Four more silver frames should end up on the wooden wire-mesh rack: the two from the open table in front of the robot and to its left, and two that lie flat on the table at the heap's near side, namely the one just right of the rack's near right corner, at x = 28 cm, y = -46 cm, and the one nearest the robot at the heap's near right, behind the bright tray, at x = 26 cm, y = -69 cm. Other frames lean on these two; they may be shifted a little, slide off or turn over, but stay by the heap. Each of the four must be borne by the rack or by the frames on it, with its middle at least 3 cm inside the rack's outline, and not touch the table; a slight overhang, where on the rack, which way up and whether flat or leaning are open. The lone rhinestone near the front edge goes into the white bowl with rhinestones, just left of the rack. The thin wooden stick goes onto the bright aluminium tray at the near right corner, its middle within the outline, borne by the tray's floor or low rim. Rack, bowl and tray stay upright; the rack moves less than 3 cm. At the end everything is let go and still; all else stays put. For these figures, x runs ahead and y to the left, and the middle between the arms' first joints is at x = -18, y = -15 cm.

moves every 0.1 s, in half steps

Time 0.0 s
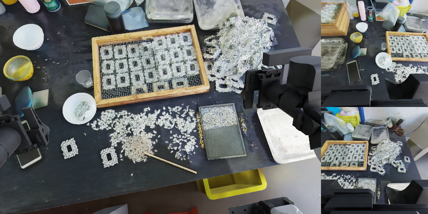C570 R571641314489570571599499516073 L419642286486571569598499521073

R479512486497490497460 L502516499497498499500
R456524470494480496460 L503534497493494498500
R423546445489464491473 L506560494487490498500
R405568424483452487495 L509588489480484496500
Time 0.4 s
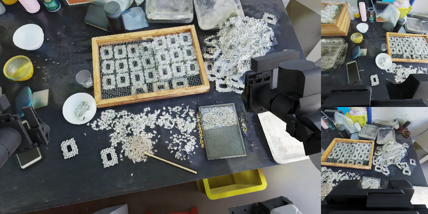C570 R562642310481570569596499528028 L419644287485570570597499523073

R394592409477444482510 L513622483473480494500
R392600403474442479500 L511640482468478494500
R394600400474442477500 L508650485466474492500
R394598402475442477500 L508652485464472493500
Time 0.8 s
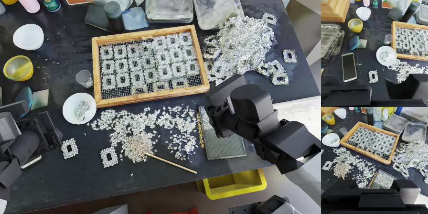C570 R541651296464576554581497558032 L422660285482579559595498531073

R397606405474442473500 L506638485468474494500
R399616405474442471500 L506626485472476497500
R400618409476442472500 L502608487479480499500
R402616412477442474500 L504596486483484499500
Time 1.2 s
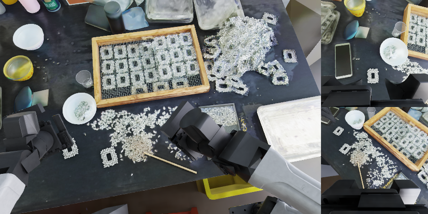C570 R522664281460586532557496582032 L423674284479585548591500540073

R421614427480448479500 L501580485485490501500
R436608441482452483500 L501568485487494500500
R457584464489468491500 L501556485490496501500
R474572477494480494500 L503548482490496501500
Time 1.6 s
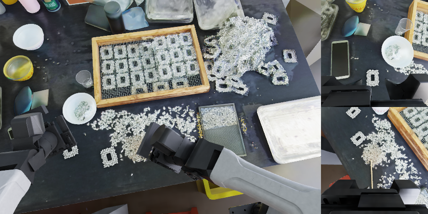C570 R512677273461590518539499592032 L423679285478585548590499543073

R489552485496490495500 L502544480488498502500
R501544485496494495500 L501542479485498501500
R510542484493494492500 L503542476485498501500
R516542484492496490500 L503544476485498501500
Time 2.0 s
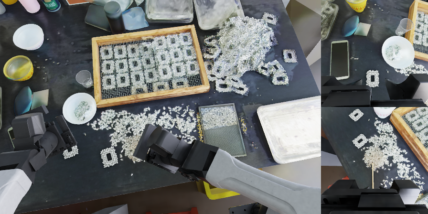C570 R509678273458589518537498593032 L423680285478585547590500543073

R518540484492496490500 L503538476485498501500
R518540484492496488500 L501524485490500501500
R518536484492496490500 L500508494
R511522488496496493500
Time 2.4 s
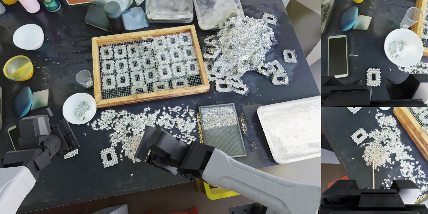C570 R511683272461591515537500593032 L423684282477587543590502544073

R506508492
hold
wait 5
R500508500 L501510497
R500518500 L502520499
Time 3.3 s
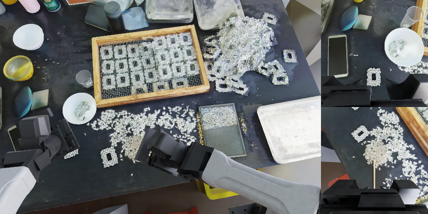C570 R511684271462591515535500594032 L423685282477588542590502544073

R500528500 L501528502
R498532501 L501528508
R496526501 L499518515
R493520504 L498512520508500499500
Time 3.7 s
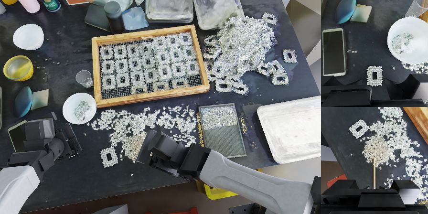C570 R512688270463592514535500594032 L423689280478589539590504543073

R493516504 L499510521509500501500
R493512504 L498508520509500501500
R494512502 L497510518506500500500
R496514501 L497508518506500500500
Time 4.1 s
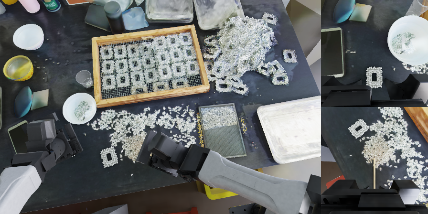C570 R511689271462591514535500594032 L423691280478589540590503543073

R496516501 L497510518506500500500
R498518501 L497512516506500500500
R498514501 L497512516506500500500
R496510501 L497512516506498500500
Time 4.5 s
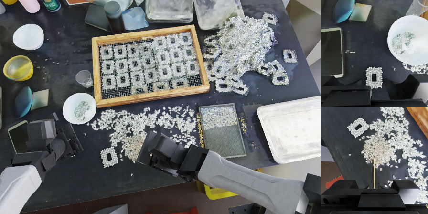C570 R511691270462591514535500594032 L423691280478589540590503543073

R496510501 L497512516506498500500
R496510501 L497512516506500500500
R496508501 L497512516506500500500
R496510501 L497512516506500500500
R496508501 L497512516506498500500
R496510501 L497512516506498500500
R497510503500502500468 L497512516506500500460
R496510501500502500468 L497512516506498500460
R498510501498502501482 L491510511505498503460
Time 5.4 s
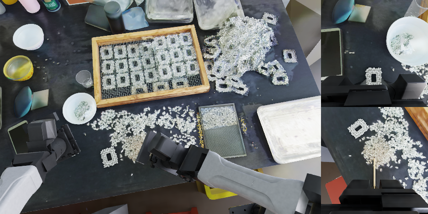C570 R511691271461591515535500594002 L424691281478588541590502543046

R501510502 L493510511504498501460
R503510501 L493512511504498501460
R503510501 L493510511504498501460
R502510499 L493510511
R502510499 L493512511
R503510501 L493512511
R502510499 L493512511
R502510499 L493510511
R504510501 L493510511
R504510501 L493512511
R504510499 L493510511
R504498499 L493498511
R504488501 L493484511
R509468501 L493456511
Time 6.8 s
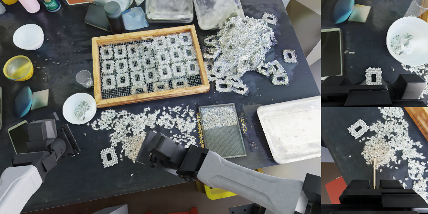C570 R510691271461591515535500594002 L424691281478588541590502543046

R513448502 L493428511
R532430506 L493394511
R546410512 L493366517509500501490
R539416515 L494388513509500501490
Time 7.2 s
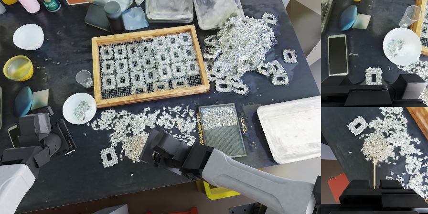C570 R515687271464592513536501593002 L424680283478588542590502543046

R521430512504500505499 L494428502
R508452504 L494468489
R505462503 L496480487
R504462505 L494478496
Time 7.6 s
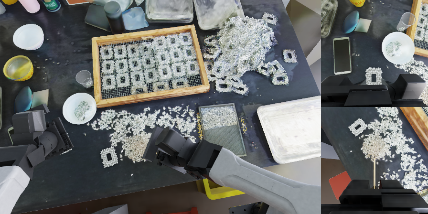C570 R517683271464592512535501594002 L424677281478589540590503543046

R500464506504500505499 L496476506
R498472507504500505499 L496474512509500501490
R499486504 L496478514509500501490
L497486509507500502490
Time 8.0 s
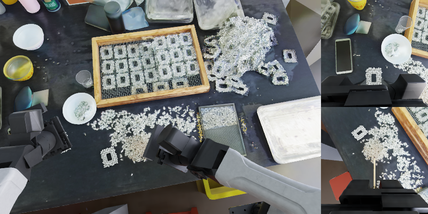C570 R516679272461591514535500594002 L424674282478588542590502543046

R502504499 L497496505
hold
hold
hold
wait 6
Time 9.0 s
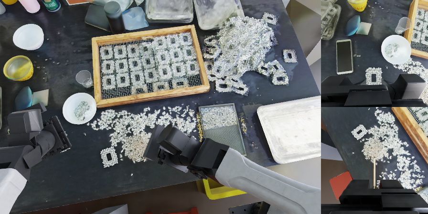C570 R517679272462591514535500594002 L423673282477588543590502543046

R526502508 L512498517
R553502514 L526494534502504499490
R600502524 L547488558504506499490
R636502523 L567486581503510497490
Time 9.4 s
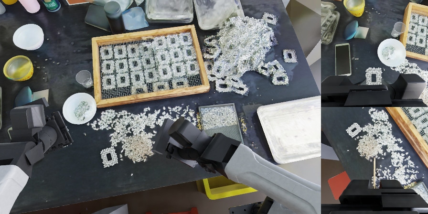C570 R525679277461591516538500592002 L426671288478586546592502540046

R659502522499494498499 L584494595503510495490
R664506520499488496499 L589502597501510496490
R666510513496484495499 L591510596501508496490
R663514508494480496499 L591516596499508496490
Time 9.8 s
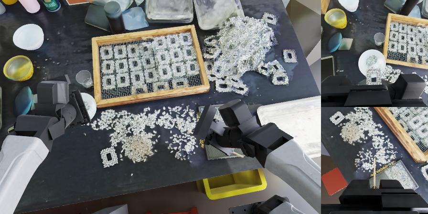C570 R552677285462590520543499590002 L440668305483583552595500532046

R659514504494478496499 L591518596499506496490
R656514501495476497499 L591520596499508496490
R651512503494474500499 L591524592497508497490
R645508511494474502499 L591528586495508497490
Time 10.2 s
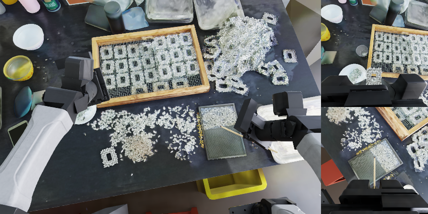C570 R577678289463591519544500590002 L452667322487580558597497526046

R642504523497474503499 L591534584491510499490
R642500527501474502499 L591538579490510501490
R642500527501474502499 L586554571488510502490
R640502528501476502499 L583568561486508502490
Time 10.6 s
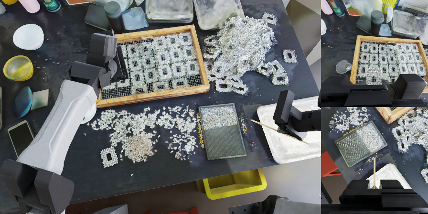C570 R607678296463591517541500591002 L468665344493576565598493518046

R626516524499478503499 L562594534482506502490
R614532519499482503499 L544616513478502503490
R575548509497484503499 L523618488476500504490
R546558500495486504499 L516606484478498503490
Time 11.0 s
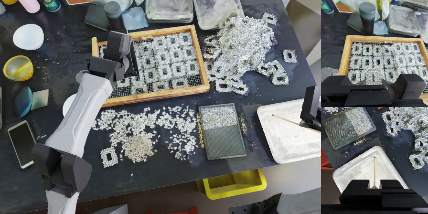C570 R626682301461591517537499593002 L474675350494577564599495516046

R520552496495488504499 L516586484484498501490
R515542499498492501499 L517576488485498501490
R513526502 L517572488488498502490
R511518503 L517570488488498502490
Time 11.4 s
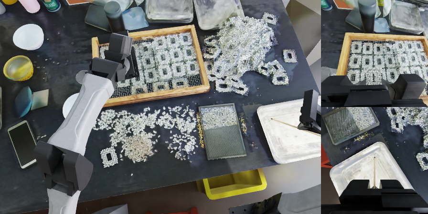C570 R627687300459590514534502594002 L474677350493578563599495516046

R509516501 L517566488487498500490
R507516502 L517564488487498500490
R506516500 L516564486487498500490
R506516500 L517564488487498500490
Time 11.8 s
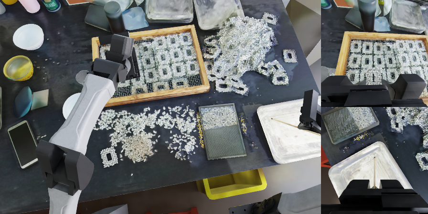C570 R628687301459590514534501594002 L474680349493579561598496517046

R506514498 L515554489489500499490
R503510497 L510536491494500500490
R503506495 L503510495
R500504494 L500496500
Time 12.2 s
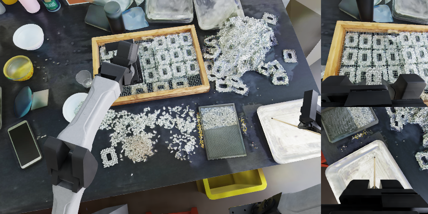C570 R628688301459590515533500594002 L476687347492582557598497517046

R498504492 L499488504
R498504492 L499488503
R498504494 L499488503
R499502496 L498488501
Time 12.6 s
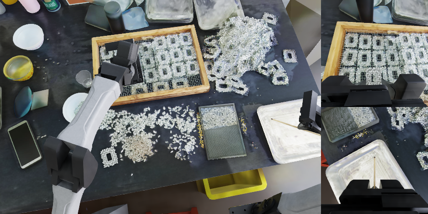C570 R628689301460590514533500594002 L476687348493581558598497517046

L498488501
L498490501
L498490501
L498490501
L498490501
L498490501
L500490500
L500490500
L500490500
L500490500
L502490499
R499500498498500501531 L502492499500500500529
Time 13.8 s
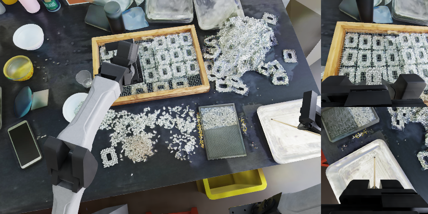C570 R629689301460590514533501594002 L476687348493581558598497517046

R499500498498500501531 L500492500500500500529
R500500500500500500525 L500492500500500500528
L500492500500500500508
L500492500
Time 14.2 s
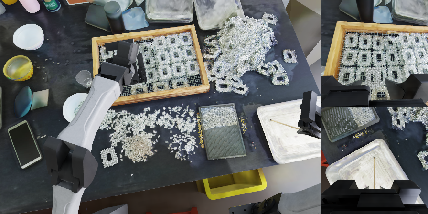C570 R628689301459590513533501594033 L476687348493581558598497517075

L500492500
L500492500
L499494498
hold
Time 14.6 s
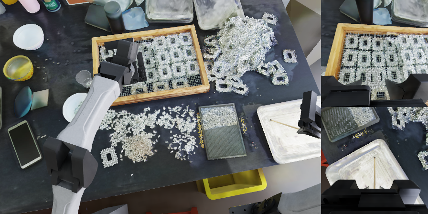C570 R628689301459590513533501594032 L476685348493581559598496517074

L499502496
hold
hold
hold
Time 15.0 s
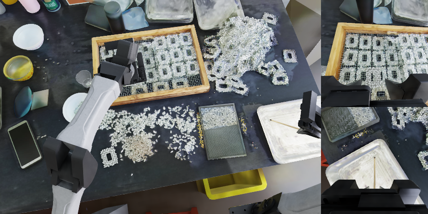C570 R628689301459590513533501594032 L476685348493581558598497517074

hold
R500478500 L498472494
R500458500 L496446489
R499428517500494494500 L487416454498496501500
R500400534500488487500 L481398422497494499500
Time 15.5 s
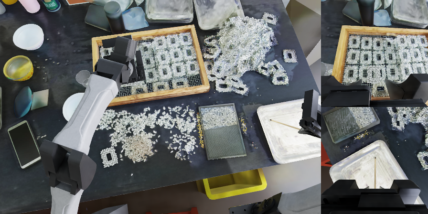C570 R628687300459590512533503594032 L476681346492581558598497517074

R497406573501480479500 L468430376494490500500
R484428598498474475500 L463478350490486501500
R475462609492472475500 L465528343489486504500
R477494611486476477500 L473552355492486502500
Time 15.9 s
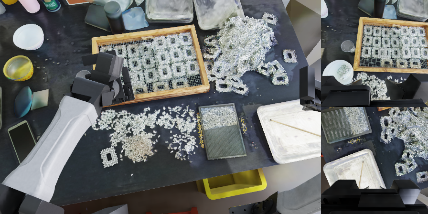C570 R626674320470595510516494599032 L467668317489585551597500522074

R484510606484478476500 L477554365496484501500
R491508606485478473500 L473540368500484500500
R493514599489478472500 L474532376504482501500
R491526589489478472500 L472534377504482501500
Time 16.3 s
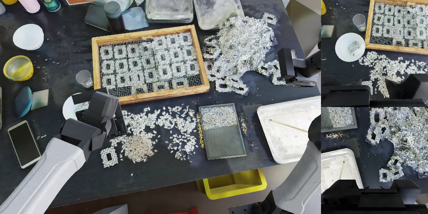C570 R624676339481598505503495600032 L462672293485588545596503527074

R491544556487486481500 L478554396503484501500
R495556531487492487500 L480572414501486502500
R499550509489496493500 L487574447503490501500
R503536509494498496500 L494566470504492501500
